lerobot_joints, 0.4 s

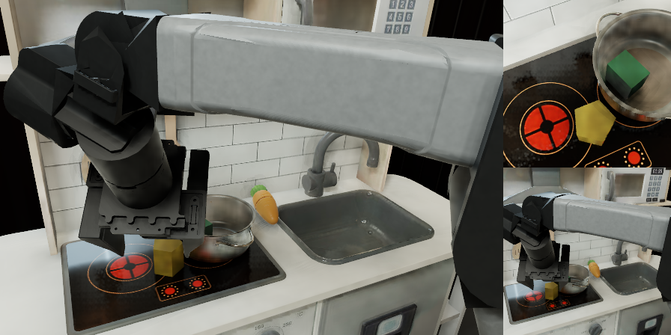R joints 42 113 114 -72 36 59, 360 229 149, 59 -27 -76, -40 -91 0, 70. Camera -21 300 421, 82 -40 -41, -42 -90 5
{"j1.pos": 41.9, "j2.pos": 112.9, "j3.pos": 113.8, "j4.pos": -72.0, "j5.pos": 36.4, "j6.pos": 59.4, "grip.pos": 95}

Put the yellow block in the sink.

{"j1.pos": 38.8, "j2.pos": 124.4, "j3.pos": 124.8, "j4.pos": -78.6, "j5.pos": 42.8, "j6.pos": 71.9, "grip.pos": 95}
